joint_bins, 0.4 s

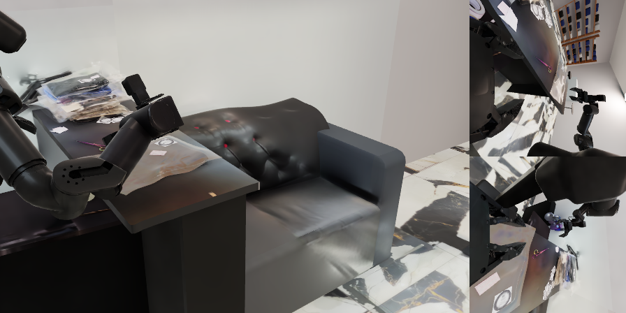R joints -37 -47 32 -115 -29 24 88, 322 -56 449, -40 77 -49, 89 47 0, 42. L joints 96 13 37 -138 26 -30 -44, 120 258 378, 71 -58 -40, -64 -76 -3, 103. Camera 52 -1306 944, 43 80 -41, 88 -48 0

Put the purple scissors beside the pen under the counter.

128 128 128 128 128 128 128 106 120 141 130 127 134 140 132 255
